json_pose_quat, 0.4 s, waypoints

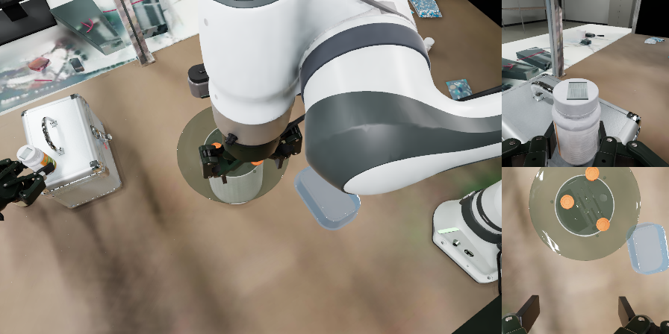R 291 -22 393, 0 -1 -100, -24 -97 1, 88. L 621 346 197, 47 -80 -39, -86 -51 2, 45. Camera 115 84 880, 34 -21 -92, -50 -86 1
{"right": {"position": [0.291, -0.022, 0.393], "rotation": [0.004, 0.993, -0.120, 0.003], "gripper": 0.088}, "left": {"position": [0.621, 0.346, 0.197], "rotation": [0.280, 0.726, -0.407, 0.478], "gripper": 0.045}}

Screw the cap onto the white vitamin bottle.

{"right": {"position": [0.291, -0.023, 0.393]}, "left": {"position": [0.631, 0.344, 0.186], "rotation": [0.280, 0.717, -0.409, 0.490], "gripper": 0.012}}
